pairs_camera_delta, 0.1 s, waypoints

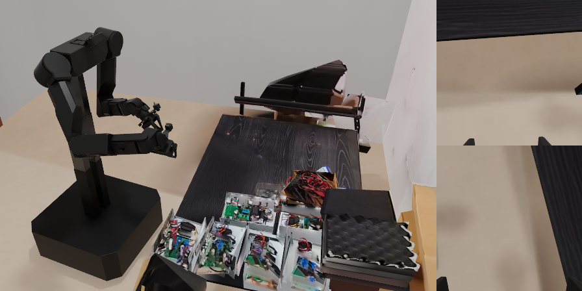R -225 39 1837, 29 48 83, 89 20 -42, 69. L -291 -74 2012, 68 72 11, -35 45 -82, 37. Base. Camera 1244, 0 -83 -56

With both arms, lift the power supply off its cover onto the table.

R: position x=-3 y=+0 z=+5 rotation rx=-0.1 ry=-4.1 rz=-0.1 grip=+1 | L: position x=-9 y=+0 z=-2 rotation rx=+0.4 ry=-0.7 rz=-0.9 grip=+1 | base forward=+0 left=+0 turn_left=+0.0
